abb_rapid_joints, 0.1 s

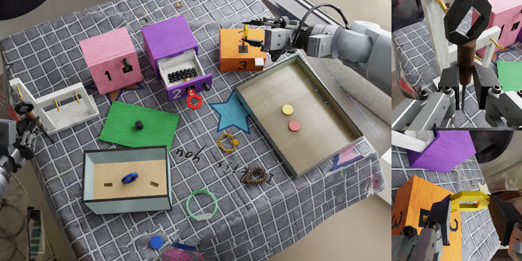R joints 19 52 -92 52 37 35 -8, 730 -172 144, 58 69 -42, 68 -14 72, 40. L joints 139 4 -76 -109 -81 -4 -8, 542 357 193, 84 -26 -47, -30 -95 0, 16. Camera 109 68 987, 40 -7 -92, -17 -99 0
T_ROB_R: MoveAbsJ [19.3,51.8,-92.5,51.9,37.4,35.2,-8.4], vmax, fine, tool0;
T_ROB_R: g_MoveTo 39.7;
T_ROB_L: MoveAbsJ [139.1,4.0,-76.0,-109.3,-80.7,-4.1,-8.1], vmax, fine, tool0;
T_ROB_L: g_MoveTo 16.5;

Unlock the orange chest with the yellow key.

T_ROB_R: MoveAbsJ [18.5,52.4,-92.4,50.0,37.3,37.1,-9.0], vmax, fine, tool0;
T_ROB_R: g_MoveTo 28.6;
T_ROB_L: g_MoveTo 0.0;
